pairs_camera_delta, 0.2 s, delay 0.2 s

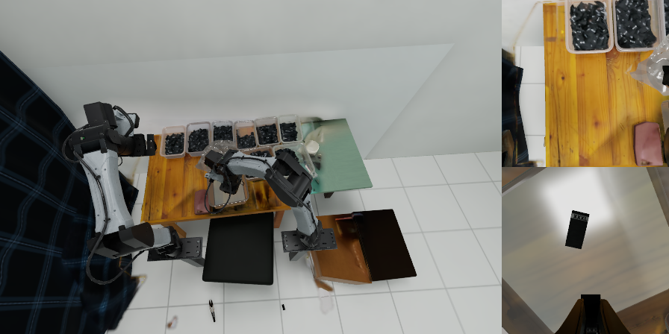R -79 91 992, -1 44 90, 34 -84 42, 11. L -374 -66 767, -4 -2 100, 100 -7 4, 98. Camera 1428, -2 -49 -87

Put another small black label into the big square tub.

R: position x=-12 y=+6 z=+19 rotation rx=-0.8 ry=-4.5 rz=+0.9 grip=-5 | L: position x=+0 y=+0 z=+0
